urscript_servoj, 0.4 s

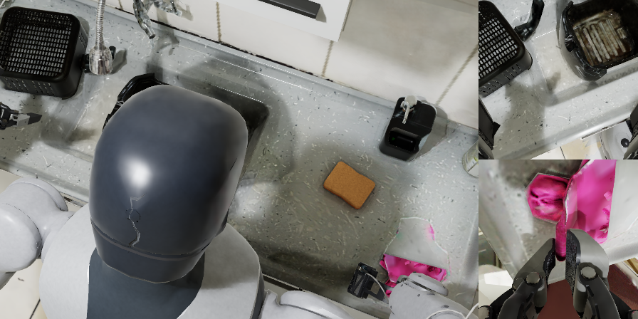R joints 98 -34 -145 -134 -66 -5 22, 215 -441 61, 30 -8 -95, 95 -5 30, 9. L joints 121 -65 -164 -129 -2 -41 -81, 254 449 279, 76 -29 -58, -38 -93 -2, 121. Camera -97 -171 1374, 33 13 -94, 37 -93 0
servoj([1.7084, -0.5924, -2.5310, -2.3474, -1.1454, -0.0794, 0.3782]) # right
rq_move(237) # right
servoj([2.1063, -1.1326, -2.8587, -2.2580, -0.0310, -0.7207, -1.4161]) # left
rq_move(0) # left

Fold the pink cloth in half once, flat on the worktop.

servoj([1.6597, -0.5827, -2.5451, -2.3424, -1.1602, -0.0140, 0.3753]) # right
rq_move(255) # right
